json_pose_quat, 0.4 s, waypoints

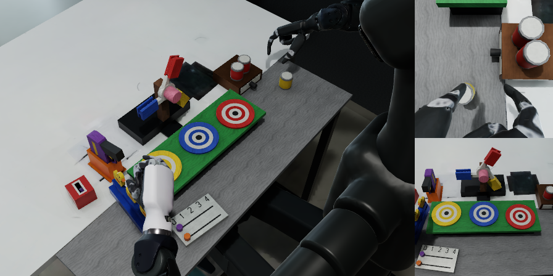R 519 -333 109, -1 47 -88, 100 2 0, 49, tips 12 90 171, 12 154 187, -2 93 119, -22 96 123, -41 100 123. L 430 284 223, 88 -8 -48, 15 -90 41, 52, tips 31 96 166, 32 169 174, 30 105 106, 50 108 102, 68 113 99. Camera -67 579 1036, 43 -45 -78, -72 -70 0
{"right": {"position": [0.519, -0.333, 0.109], "rotation": [0.174, -0.679, -0.693, -0.172], "gripper": 0.049, "thumb": [0.012, 0.090, 0.171], "index": [0.012, 0.154, 0.187], "middle": [-0.002, 0.093, 0.119], "ring": [-0.022, 0.096, 0.123], "little": [-0.041, 0.100, 0.123]}, "left": {"position": [0.430, 0.284, 0.223], "rotation": [0.145, 0.842, 0.171, 0.491], "gripper": 0.052, "thumb": [0.031, 0.096, 0.166], "index": [0.032, 0.169, 0.174], "middle": [0.030, 0.105, 0.106], "ring": [0.050, 0.108, 0.102], "little": [0.068, 0.113, 0.099]}}

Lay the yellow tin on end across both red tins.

{"right": {"position": [0.494, -0.348, 0.077], "rotation": [0.182, -0.680, -0.688, -0.174], "gripper": 0.058, "thumb": [0.012, 0.089, 0.171], "index": [0.012, 0.155, 0.187]}, "left": {"gripper": 0.056, "thumb": [0.031, 0.097, 0.166], "index": [0.032, 0.168, 0.174]}}
